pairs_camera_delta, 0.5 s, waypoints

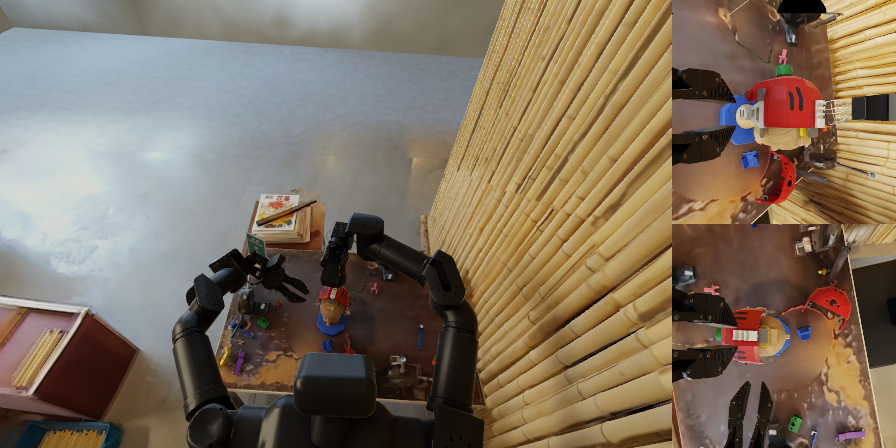R -7 205 1127, -2 66 76, -97 -21 15, 24. L -125 279 1245, 75 56 35, -24 73 -64, 30. Camera 1261, 2 -66 -75

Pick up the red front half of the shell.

R: position x=+1 y=-1 z=+0 rotation rx=-0.4 ry=-0.4 rz=+0.1 grip=-1 | L: position x=+5 y=-7 z=-29 rotation rx=+0.0 ry=-0.4 rz=+0.7 grip=+1
